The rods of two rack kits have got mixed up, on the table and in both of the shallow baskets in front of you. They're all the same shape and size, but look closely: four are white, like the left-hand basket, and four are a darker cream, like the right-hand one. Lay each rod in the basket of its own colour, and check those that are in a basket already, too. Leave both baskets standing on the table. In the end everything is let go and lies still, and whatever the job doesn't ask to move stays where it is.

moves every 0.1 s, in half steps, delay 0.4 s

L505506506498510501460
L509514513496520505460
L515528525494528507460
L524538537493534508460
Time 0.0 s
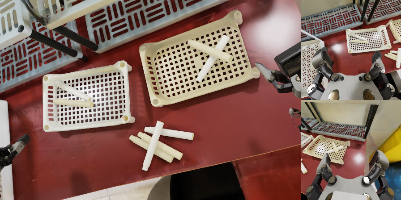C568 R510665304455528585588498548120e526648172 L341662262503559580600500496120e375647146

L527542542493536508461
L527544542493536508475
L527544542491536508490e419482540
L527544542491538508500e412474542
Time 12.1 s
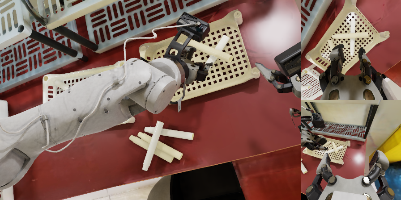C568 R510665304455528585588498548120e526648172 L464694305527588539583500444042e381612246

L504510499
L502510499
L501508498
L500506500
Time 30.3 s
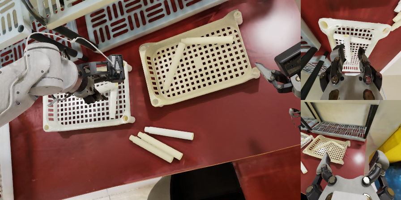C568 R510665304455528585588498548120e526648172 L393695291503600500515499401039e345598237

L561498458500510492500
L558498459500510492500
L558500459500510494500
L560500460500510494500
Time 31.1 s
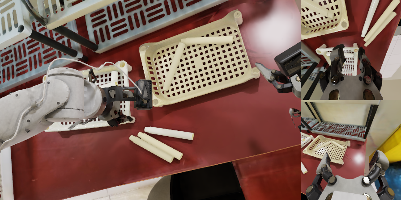C568 R510665304455528585588498548120e526648172 L417693274513599499502499400040e346601237

L542502471500510494500
L535508475500510494500
L529514481500510492500
L520518483498510493500
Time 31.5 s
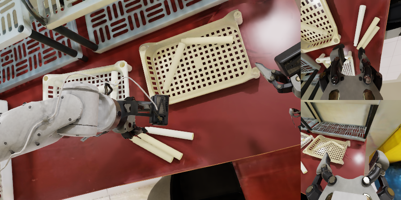C568 R510665304455528585588498548120e526648172 L427693267518598499495500400040e348605238

L514518488498508493500
L511516493499506496500e500520492
L506514493501506496500
L507512496
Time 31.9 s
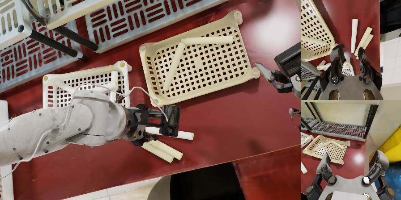C568 R510665304455528585588498548120e526648172 L434695262523597496487499401040e350608238

L505512497
L502508499
L502508499
L502510501
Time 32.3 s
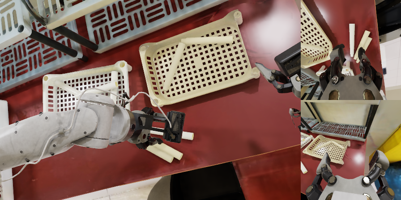C568 R510665304455528585588498548120e526648172 L436698261526597496483500401040e350611237

L501508498
L500508500
L501508502
L499504502
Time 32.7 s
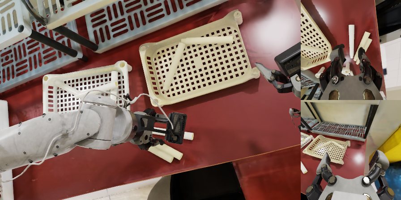C568 R510665304455528585588498548120e526648172 L436700260526596496483500401040e351612237

hold
hold
hold
L499520502
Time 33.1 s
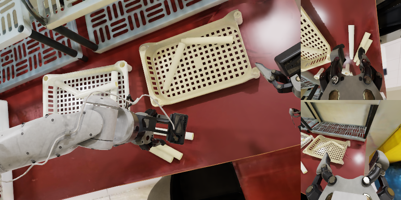C568 R510665304455528585588498548120e526648172 L436701260526597496483500401040e351613236

L499540504499500502500
L497554497
L499556498
L499544496
L499528496
L501512498500500500461
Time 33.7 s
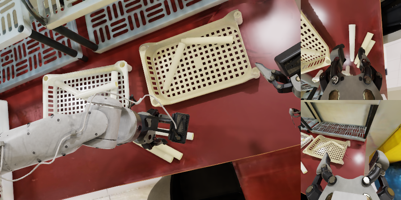C568 R510665304455528585588498548120e526648172 L436708261525597496483500401040e353615236

L500504500500500500461e500510494
L500502500500500500474
L500500500500500500483
L498500501500500500483
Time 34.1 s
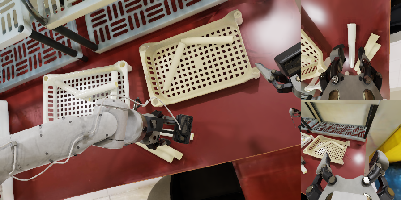C568 R510665304455528585588498548120e526648172 L436714260525597495484500401027e355618236

L498500501500500500483
L498472501
L499446502
L505434506
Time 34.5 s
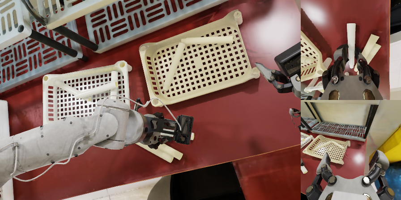C568 R510665304455528585588498548120e526648172 L436714260525597495483500401019e354618235

L503436503
L501462502
L503486503e497502497
Le499508496
hold
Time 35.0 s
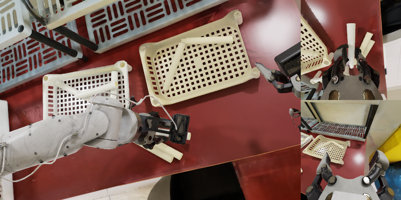C568 R510665304455528585588498548120e526648172 L436703260525597495483499401019e352615236

hold
hold
L493484502
L488470505
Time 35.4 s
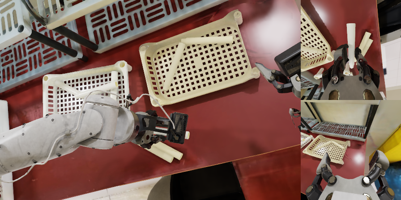C568 R510665304455528585588498548120e526648172 L436701261525597495484500401019e351614235

L469460512
L452456515500498500490
L438470519
L437486521502496501490
L434496518e460496465
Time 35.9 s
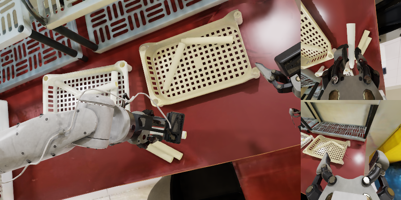C568 R510665304455528585588498548120e526648172 L433697261525597495483499401019e348612234

L434498518e463498464
L434500518499496498490
L434500520
L431500521
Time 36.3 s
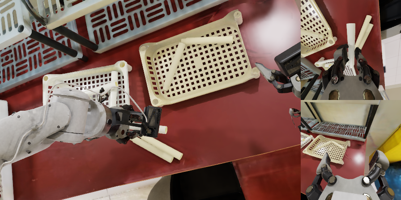C568 R510665304455528585588498548120e526648172 L420693265525597496485500401018e339607230

L434498520502496501490
L431498521
L432500519500496500490
L431500521
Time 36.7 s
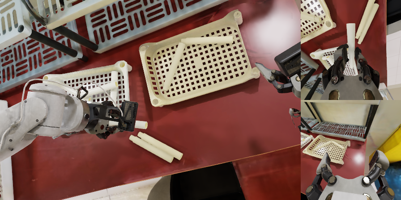C568 R510665304455528585588498548120e526648172 L406693268526597495486499401018e333606223

L433498522500496500490
L431498521e485476487
L431498521502496501490e486474490
L427502520501496502490
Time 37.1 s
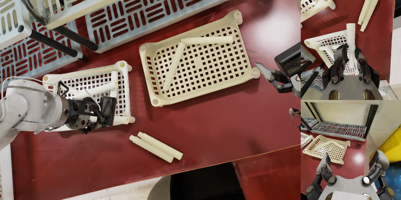C568 R510665304455528585588498548120e526648172 L393693271526597496487499401018e328603218

L430504519
L440516518500494500490
L452528515500494500490e502492507
L469536505e506492514
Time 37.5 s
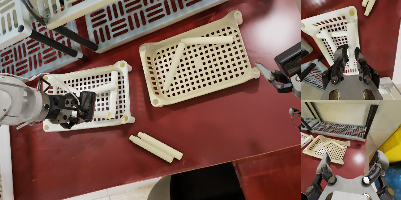C568 R510665304455528585588498548120e526648172 L379693275526597497489500401018e325600215

L477536506
L489532503500496500490
L494530500
L498526499e511490520
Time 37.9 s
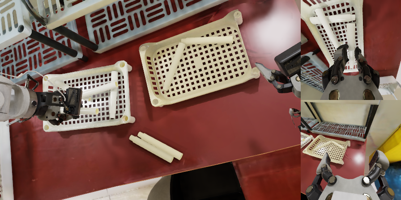C568 R510665304455528585588498548120e526648172 L369698278526597498491500400018e325600215

L502522501e511484524
L495516503
L497514503
L499514502
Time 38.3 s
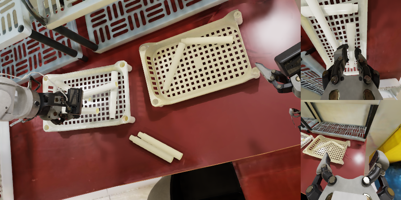C568 R510665304455528585588498548120e526648172 L368704278527596498493500400018e326600217

L501514498e509490517
L500510500e509482519
L495508503
L499510504
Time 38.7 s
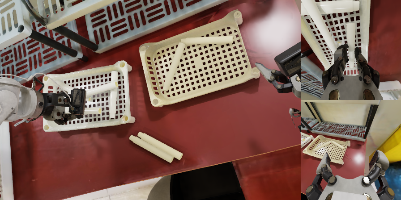C568 R510665304455528585588498548120e526648172 L367706278526597498493500400018e328599220

L500508500
L500506500500500500514e508488515
L500506500500500500513e509486517
L497502503499500502510
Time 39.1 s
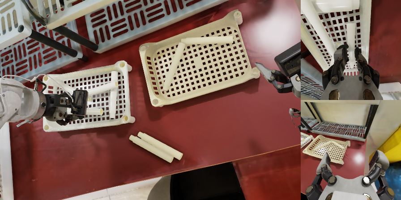C568 R510665304455528585588498548120e526648172 L367708278526597498493500400018e329597222

hold
hold
hold
hold
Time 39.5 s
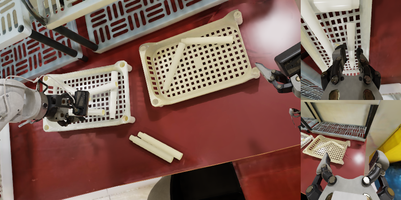C568 R510665304455528585588498548120e526648172 L367710278526597498493500400029e330596224

L499486502
L499470502
L507444498
L514424496501502498500
L535430488502508499500
L548446479502512499500e498454499
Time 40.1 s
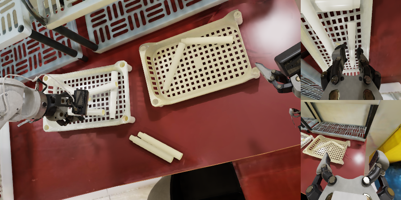C568 R510665304455528585588498548120e526648172 L367707278525597498493499400029e329594223

L562472468501514498500e505466510
L557488469500514500500
L563498465500512500500
L563498465500512500500
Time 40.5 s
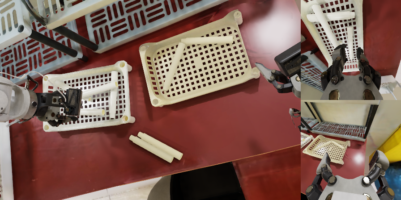C568 R510665304455528585588498548120e526648172 L373694275526597497489500401029e327587221

L563498463498514499500
L563500465500512500500
L562500467501512498500
L562498467499512498500
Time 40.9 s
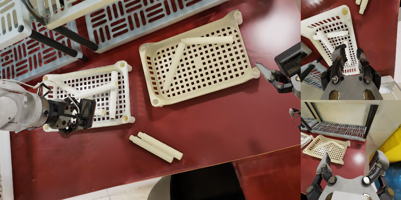C568 R510665304455528585588498548120e526648172 L385693269525597495481500402029e329584223

L557500469500512500500
L555500471500514500500
L548502471499512498500
L543506475501512498500
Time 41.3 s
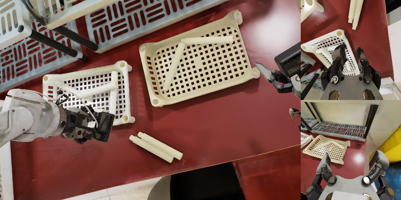C568 R510665304455528585588498548120e526648172 L397693262524597493473500404029e332584227

L535512479500512500500
L530514484500512500500
L520516489500512500500
L515516492500512500500
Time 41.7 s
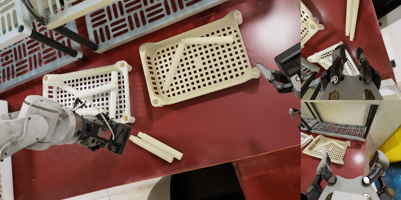C568 R510665304455528585588498548120e526648172 L406693257524597491465500406029e336586231

L513516491498510499500
L511514493498508499500
L508514494
L506514493
